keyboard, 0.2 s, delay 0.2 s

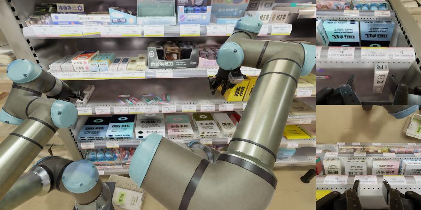R 287 349 620, -1 95 30, -100 1 -4, 42. L -417 385 627, -5 73 68, -100 -1 -6, 61. Camera 1316, 0 56 83, 100 1 0

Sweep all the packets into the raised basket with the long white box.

R> a11 f4 s1 x1 L> a6 f7 w8 i2
